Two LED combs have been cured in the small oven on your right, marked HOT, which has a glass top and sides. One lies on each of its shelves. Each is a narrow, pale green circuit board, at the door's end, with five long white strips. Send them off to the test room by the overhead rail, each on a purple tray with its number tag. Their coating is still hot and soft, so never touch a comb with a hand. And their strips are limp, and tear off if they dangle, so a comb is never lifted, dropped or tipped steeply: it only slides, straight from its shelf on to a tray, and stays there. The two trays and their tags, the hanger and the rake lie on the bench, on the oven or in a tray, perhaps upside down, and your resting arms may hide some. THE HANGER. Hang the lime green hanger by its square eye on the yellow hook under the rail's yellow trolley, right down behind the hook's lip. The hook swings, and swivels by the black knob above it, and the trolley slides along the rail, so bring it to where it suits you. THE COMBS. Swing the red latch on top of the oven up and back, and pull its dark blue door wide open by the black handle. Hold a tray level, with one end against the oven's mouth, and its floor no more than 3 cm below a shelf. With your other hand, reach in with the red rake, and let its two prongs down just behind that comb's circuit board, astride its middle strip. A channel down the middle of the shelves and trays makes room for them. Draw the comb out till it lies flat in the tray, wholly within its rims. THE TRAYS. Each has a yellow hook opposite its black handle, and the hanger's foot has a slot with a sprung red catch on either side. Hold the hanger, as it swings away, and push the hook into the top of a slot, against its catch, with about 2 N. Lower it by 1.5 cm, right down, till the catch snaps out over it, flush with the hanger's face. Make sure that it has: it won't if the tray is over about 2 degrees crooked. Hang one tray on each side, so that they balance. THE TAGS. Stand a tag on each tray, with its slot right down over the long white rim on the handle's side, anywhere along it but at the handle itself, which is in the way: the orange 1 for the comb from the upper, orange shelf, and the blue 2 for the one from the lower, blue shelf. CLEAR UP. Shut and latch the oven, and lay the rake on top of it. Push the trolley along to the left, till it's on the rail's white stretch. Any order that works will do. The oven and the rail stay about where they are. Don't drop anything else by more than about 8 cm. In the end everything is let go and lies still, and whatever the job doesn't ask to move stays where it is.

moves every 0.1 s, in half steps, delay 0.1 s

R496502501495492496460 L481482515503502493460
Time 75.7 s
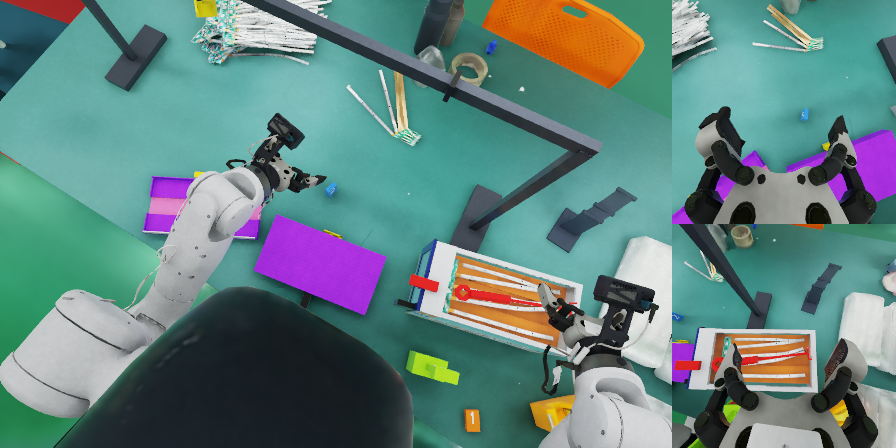C576 R605677262523559577596501471121e564687158 L482704339554560559575499433121e406698242

R492506498490486492460 L465462530508502487460
R492506498486482490460e539454465 L449454543512500485460
R494504499490488492460e539448458 L465470527506500491461
R501508494489490490471 L464472528507500493472
R493512497487484492486 L461462532508502487486
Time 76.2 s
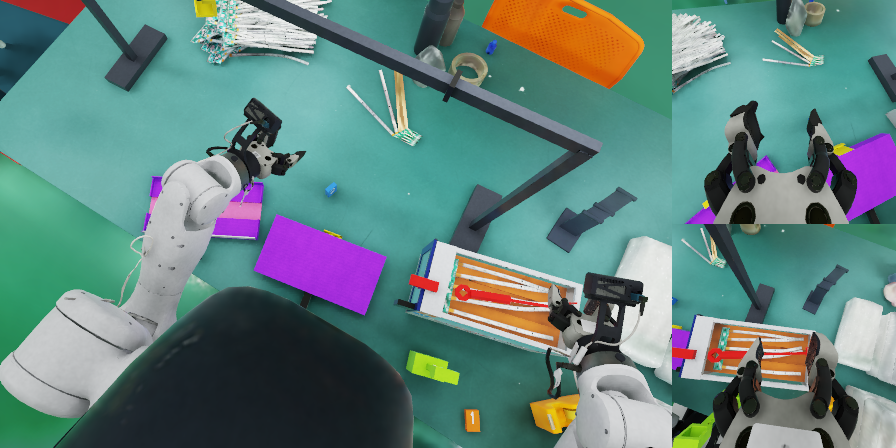C576 R603678262518564575598492483051e570679153 L475695346562549561572496431052e402697243

R492510498486482490500e536446474 L448456541510500486500
R496504498490488492500e534442468 L464472528506500491500
R498508494487488492500 L464470528506500491500
R495510496487486492500 L461460532508502487500
R493506497488482489500e527448487 L451454542512502485500
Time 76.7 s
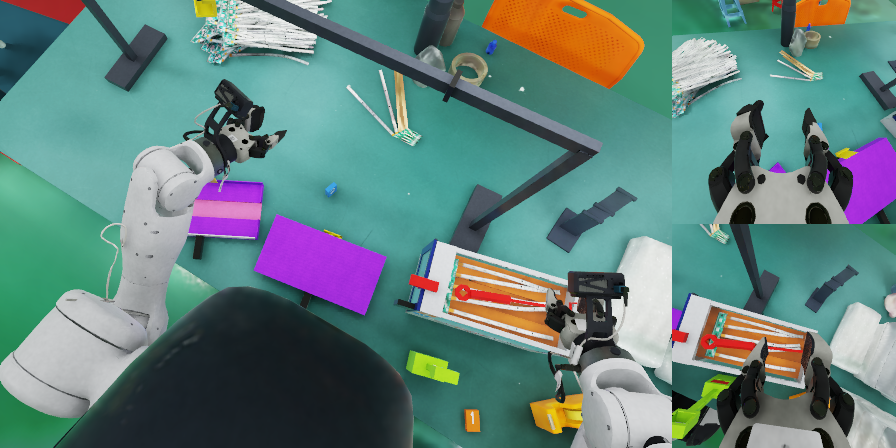C576 R601680262513570570599485497049e576670149 L465686353568538563570492429050e399696246

R494502499491488494500e525448484 L466470529508500490500
R498506494489488490500 L465470530506500491500
R495508496488486489500 L462458534508502487500
R493506500486482490500 L449452543512500485500
R496502501491488494500e519454497 L466468529508500490500
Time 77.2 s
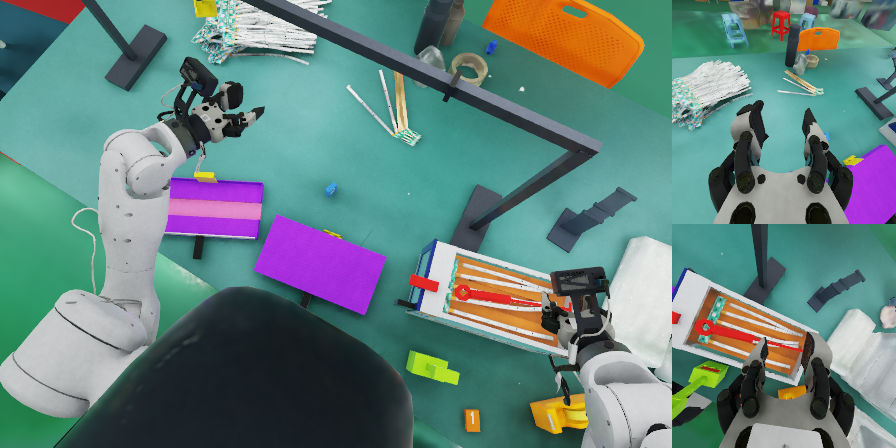C576 R599682262509576565597478513049e581661148 L456676361573524564568490427050e396695251

R499500498493490493500e518452495 L466470529506500491500
R497506495488486489500 L461460532508504487500
R493508497486482490500 L451452542509502485500
R497502499491488494500 L465468530506500491500
R496500501493488493500e510482508 L466468529508500490500
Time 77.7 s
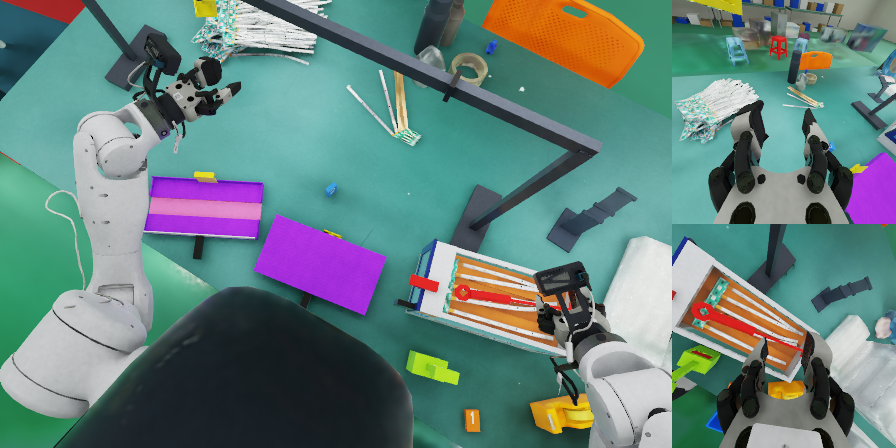C576 R598683261507580559593473526049e584654149 L447667369575513564566488426050e394693257

R493504500489484490500e510482512 L461458532510502486500
R494504499488482489500 L451452539509502485500
R497500499493490493500 L467466526505500490500
R494502502493490493500 L466468529508500490500
R493504500489484490500e509492518 L462460534510502486500
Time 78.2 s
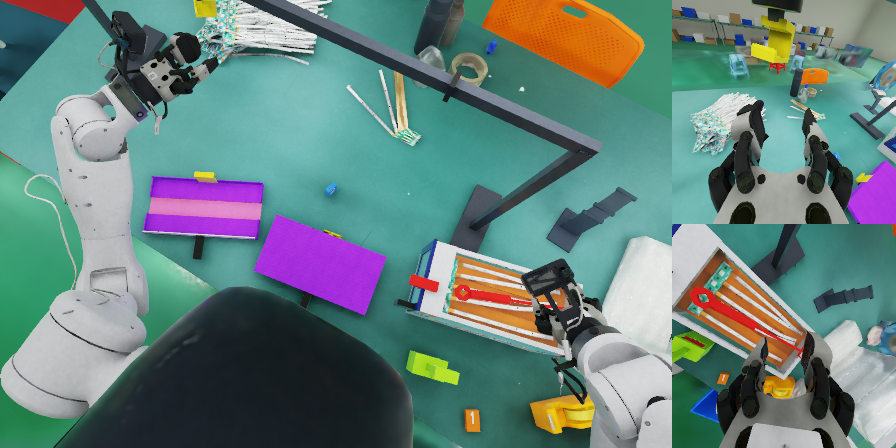C576 R596684261506585552587469540049e586652153 L438658375578500563562487423050e391689264

R489504502487482492500e510488520 L451452542509502485500e469470537
R497500499491488494500 L467466526505502490500e468474524
R497500502493488493500 L467470526506502491500
R493504500490484492500 L463464531508502487500
R489506502489482490500e509488518 L452452541509500485500
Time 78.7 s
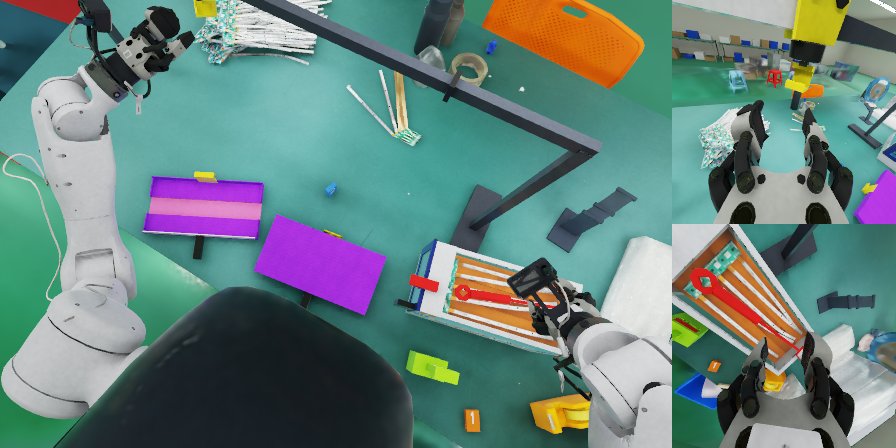C576 R594685261505589545578468554049e588652157 L429649383578487561559485421050e387684271

R492502503494488494500e508476509 L468466528508500490500e478472524
R497500499490486492500 L487464535506502491500e480468532
R496504498485482488500 L501464545505504492500
R489504502489482490500 L501458545505502492500
R485506503488480489500e509482521 L527464537
